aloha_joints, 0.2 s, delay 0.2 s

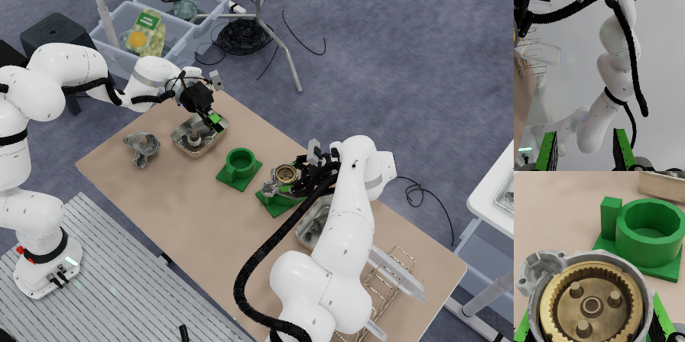R joints 4 49 14 -70 50 90 -118, 604 -53 103, -47 77 -42, 86 52 -1, 77. L joints 29 28 -28 -106 -74 86 49, 563 177 228, -21 -98 5, -12 8 99, 47. Camera -37 -475 1303, 42 35 -83, 64 -77 0
[0.510, 0.487, -0.490, -1.854, -1.289, 1.509, 0.861, 0.52, 0.062, 0.856, 0.240, -1.219, 0.872, 1.571, -2.063, 0.85]

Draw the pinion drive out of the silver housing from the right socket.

[0.510, 0.487, -0.490, -1.854, -1.289, 1.509, 0.861, 0.52, 0.054, 0.796, 0.254, -1.192, 0.876, 1.524, -1.988, 0.40]
